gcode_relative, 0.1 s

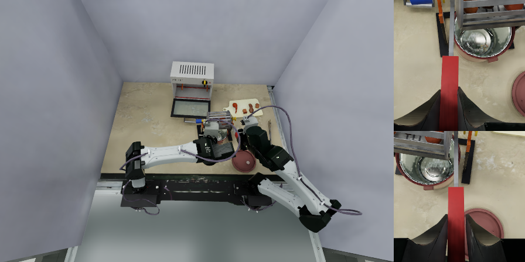R 207 -206 224, 78 20 -59, 25 -97 0, 18. L 185 -42 222, 82 -2 -58, -3 -100 0, 18. Camera -156 20 979, 47 -1 -88, 1 -100 2

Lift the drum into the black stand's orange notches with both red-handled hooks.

T1 G91 G1 X-0.1 Y0.1 Z-5.9 A-0.1 B0.4 C-0.1 S0.0
T2 G91 G1 X0.1 Y-0.2 Z-4.6 A-0.1 B0.2 C0.0 S0.0
